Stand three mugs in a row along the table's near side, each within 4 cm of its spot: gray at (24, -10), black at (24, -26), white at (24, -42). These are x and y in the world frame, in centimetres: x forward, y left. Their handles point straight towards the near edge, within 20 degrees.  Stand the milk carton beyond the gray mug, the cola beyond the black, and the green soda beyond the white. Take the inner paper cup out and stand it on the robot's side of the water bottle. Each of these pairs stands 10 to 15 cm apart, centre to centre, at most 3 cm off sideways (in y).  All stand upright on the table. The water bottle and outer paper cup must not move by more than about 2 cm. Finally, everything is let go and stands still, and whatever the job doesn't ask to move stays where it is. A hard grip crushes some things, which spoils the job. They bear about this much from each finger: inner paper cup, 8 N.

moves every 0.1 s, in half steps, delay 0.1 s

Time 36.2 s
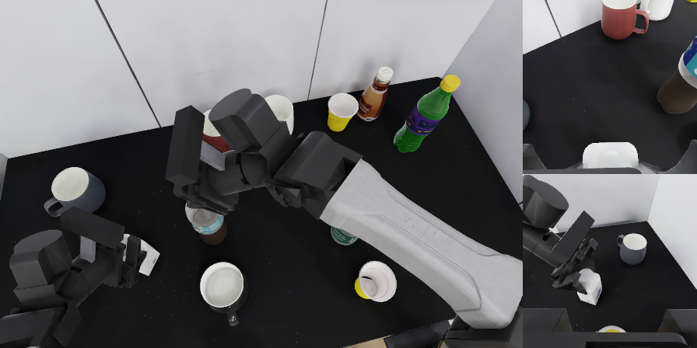C564 R470628304417555501500499600028 L436665292525565572594502465050

R492520493496494499490 L507524504494504492490
R492520493494494498490 L506522502495504494490
R492518493494496498490 L504516501495502496490
R493518496 L504510499
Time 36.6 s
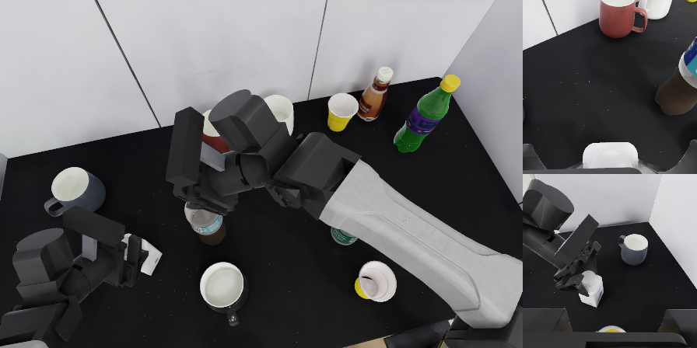C564 R469628303416555499499500600028 L436667293527565571593499464050

R494518498 L503508499
R494520498 L503510499
R496518501 L503508497
R498514499 L503508497
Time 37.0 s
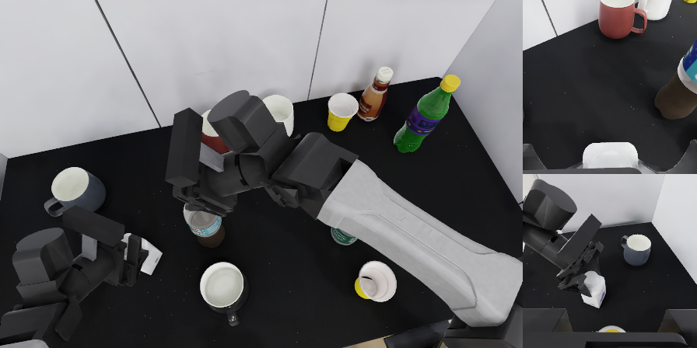C564 R469630303417555498498501600028 L436667293528565571593499464050

R498506499 L503508499
L503508497
L501508496
L499508496
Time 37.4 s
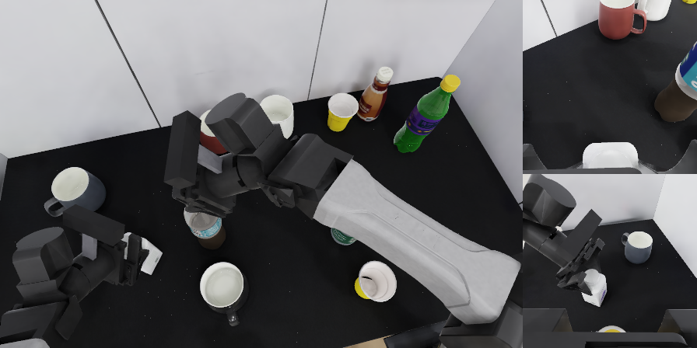C564 R468631303417556497498502600028 L437667294528565571593499464050

L499508496
L499508496
L500508494
L500508494
L500510494
R502498501502500501540 L500508494496500499525
R502498501502500501540 L500508494496500499525
R502498501502500501537 L500508494496500499524
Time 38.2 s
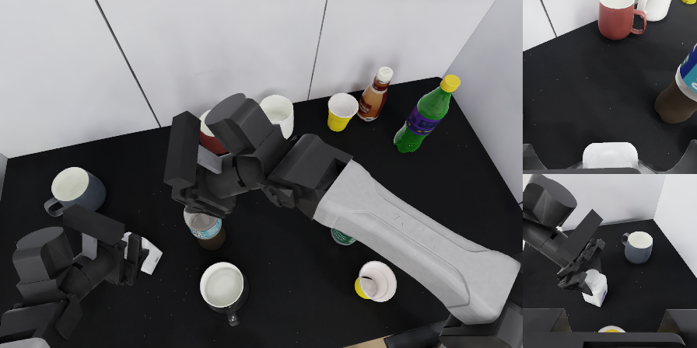C564 R468631303417555497498501600040 L437668294529565570593499463060

R505502497499500497516 L499500496499500502505
R508506496 L499490496
R508506494 L499490496
R508506494 L497490495
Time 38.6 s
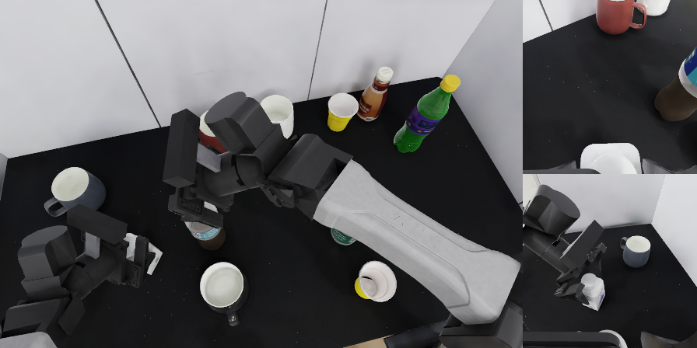C564 R467630304416554498498500600067 L437669294529566569593497463075

R508506496 L497490495
R512498495 L498488493
R516490497 L498488493
R525472500 L497484491
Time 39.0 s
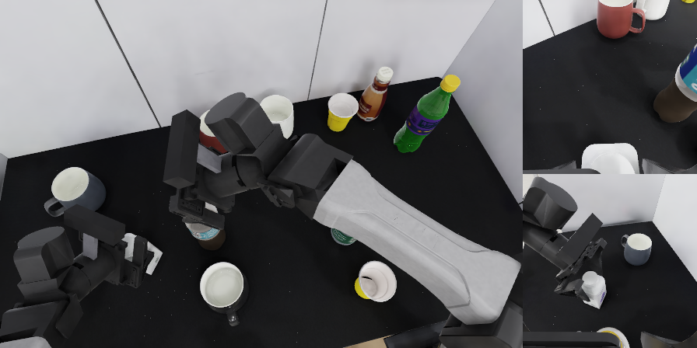C564 R468630303417555497498501600067 L437667293529565570593498463075

R533456502 L495476490
R546434502502502501500 L493460489
R558418503 L490444493
R565430518504520499500 L486424491
